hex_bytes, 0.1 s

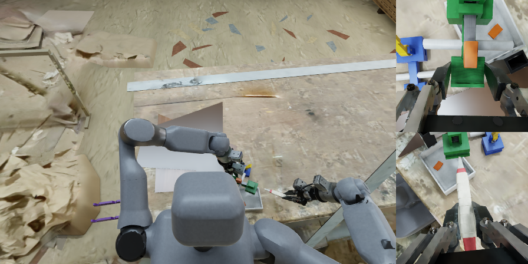R 429 991 335, -45 86 23, 45 0 89, 20. L 218 1051 434, 39 90 -19, -44 0 -90, 46. Camera 1141, 2 82 57, 100 -2 0

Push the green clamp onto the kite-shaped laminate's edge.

800800800800800800FFF7F27FE827800800800FFF
